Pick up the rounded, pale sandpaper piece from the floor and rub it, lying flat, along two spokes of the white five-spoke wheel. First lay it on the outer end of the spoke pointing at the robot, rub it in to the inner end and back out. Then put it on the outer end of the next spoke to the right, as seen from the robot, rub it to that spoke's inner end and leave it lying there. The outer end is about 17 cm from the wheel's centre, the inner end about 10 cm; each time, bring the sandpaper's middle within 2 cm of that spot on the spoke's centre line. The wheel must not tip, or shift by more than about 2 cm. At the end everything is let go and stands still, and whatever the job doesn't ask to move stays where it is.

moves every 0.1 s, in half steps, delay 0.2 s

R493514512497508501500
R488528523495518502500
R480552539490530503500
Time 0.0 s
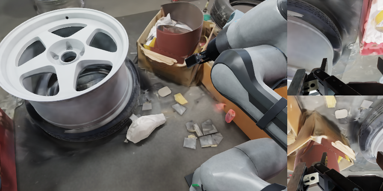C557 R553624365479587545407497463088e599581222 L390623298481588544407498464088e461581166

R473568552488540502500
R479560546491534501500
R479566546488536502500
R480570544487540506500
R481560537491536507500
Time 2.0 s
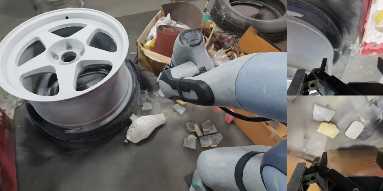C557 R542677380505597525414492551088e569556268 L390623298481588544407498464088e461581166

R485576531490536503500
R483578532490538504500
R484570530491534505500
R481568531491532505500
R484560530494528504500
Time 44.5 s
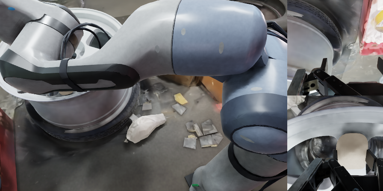C557 R438629344498599517403502477054e552560293 L390623298481588544407498464088e461581166

R487498527
R486496535
R482494540504502506490
R477492540509500506490
R472492538509498506490
R471492536507498505490
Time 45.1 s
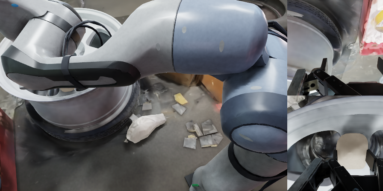C557 R439628348498598519402502479054e552560293 L390623298481588544407498464088e461581166

R469494535504498506490
R466494536
R463498537
R463502537496498505490
R463504533494498504490
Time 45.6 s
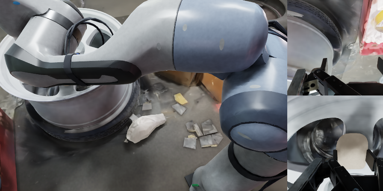C557 R439626353497597523402502479054e552560294 L390623298481588544407498464088e461581166

R464506531491498501490
R467508528489496500490
R470508527487496499490
R471506523489496500490
R474506517487494499490
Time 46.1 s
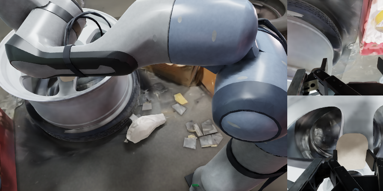C557 R437626357497598520402501481054e550562298 L390623298481588544407498464088e461581166

R475508514486494498490
R477508510487494499490
R475508507489494500490
R475508503491494501490
R476508501493494501490
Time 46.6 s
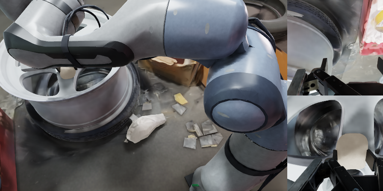C557 R437626359498599516402501480054e548564302 L390623298481588544407498464088e461581166

R476508501493494501490
R477508499493496501490
R481506499495498502490
R486506498
R492504499
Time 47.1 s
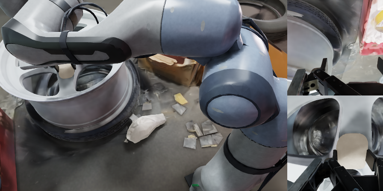C557 R435627359498599514402501479054e547565304 L390623298481588544407498464088e461581166

R497504497
R499504497
R501504498
R501504498
R501504498
R501504498
R501504498
R501504498
R501504498
R501504498
R501504498
R503504499
R502502496504500500490
R503500493508500501490
R507500483516500502490
R511500474521502502490
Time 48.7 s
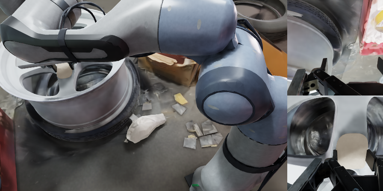C557 R433627359497599513403500478054e547565304 L390623298481588544407498464088e461581166

R518502466521502502490
R525502460517506500490
R531504461505506498490
R535504462498508495490
R537506463486508492490
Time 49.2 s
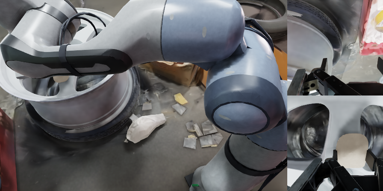C557 R431627354493598521403499474054e548563300 L390623298481588544407498464088e461581166

R500500500500500500490
hold
hold
hold
hold
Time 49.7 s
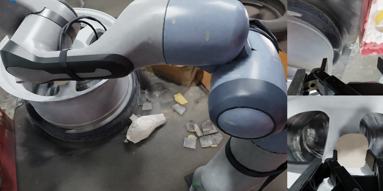C557 R431627353493598521403499474054e549562299 L390623298481588544407498464088e461581166

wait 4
R512496507499504497490
R525494512499510497490
R523494512499510497490
R523494512499510497490
R526496504502510496490
R527498496505510498490
R528500490499510497490
R531502482493510495490
R532504474488510493490
R534508469481510492490
R535510460478510491490
R536510454476510490490
R535512451480508492490
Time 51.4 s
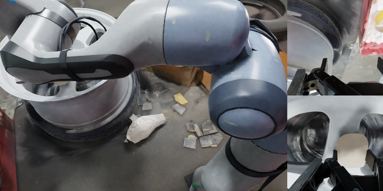C557 R432628352494598519403499475054e549562298 L390623298481588544407498464088e461581166

R535512451484506491490
R533512455486506492490
R534512449488506493490
R534514447488506493490
R535514445490506494490
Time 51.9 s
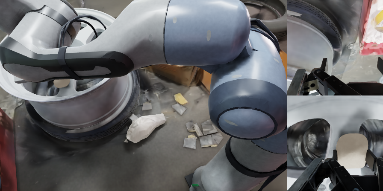C557 R433628349494599516403498476054e549562298 L390623298481588544407498464088e461581166

R535512451491506494490
R534510460491506494490
R531510465493506495490
R531510472495506496490
R530510473499508497490
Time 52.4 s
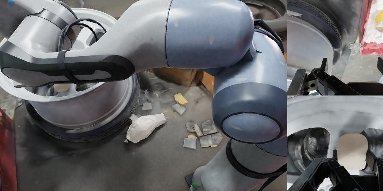C557 R433629346495599515403499475054e550561296 L390623298481588544407498464088e461581166

R529510475502508496490
R529510477502508496490
R528510479500508496490
R527510481499508497490
R526510483499508497490
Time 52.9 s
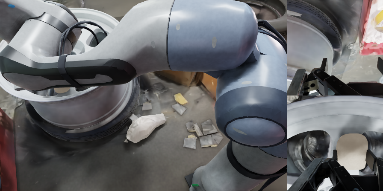C557 R434629345495599516403499475054e551561295 L390623298481588544407498464088e461581166

R526510483497508497490
R526510483497508497490
R526510483497508497490
R526510483497508497490
R526510483497508497490
R526510483497508497490
R526510483497508497490
R526510483497508497490
R526510483497508497490
R526500485500508496490
R526492485502508496490
R532480491502496496490
R536466497502482496490
R548456515502466496490
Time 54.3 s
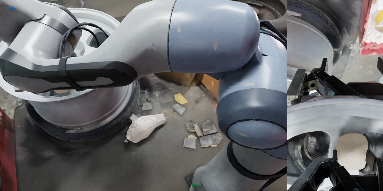C557 R434629345494598517403499474054e552560294 L390623298481588544407498464088e461581166

R558446532501456498490
R572444551500452500490
R580446565499452502490
R584454569501450503490
R584462571501450503490
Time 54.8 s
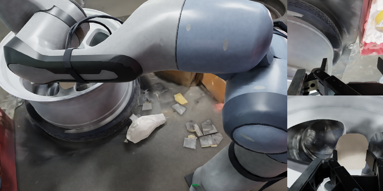C557 R440625351492599514415501448054e554559292 L390623298481588544407498464088e461581166

R566468546501466503490
R564470543501466503490
R564472545500462504490
R552472532500470504490
R559472541500466504490
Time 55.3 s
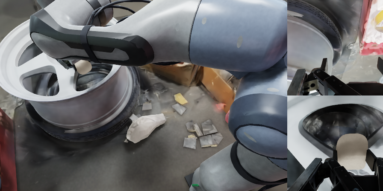C557 R451624364489599511435501424054e558558290 L390623298481588544407498464088e461581166

R559472541500464504490
R550472531500470504490
R548472530500470504490
R543474526500470506490
R541474521500468506490
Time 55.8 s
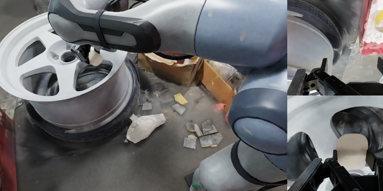C557 R459624373488599508453501412054e560558291 L390623298481588544407498464088e461581166

R533474514500478506490
R530474510500478504490
R526476506500478504490
R524476505498478506490
R524476505498480506490
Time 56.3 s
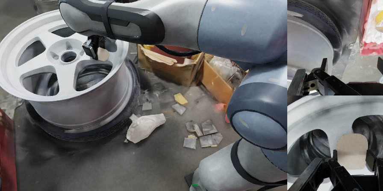C557 R463625377486599507468502405054e560558291 L390623298481588544407498464088e461581166

R522476505498484506490
R520478504496476505490
R519482501496468505490
R517482500496472505490
R514480497494482504490
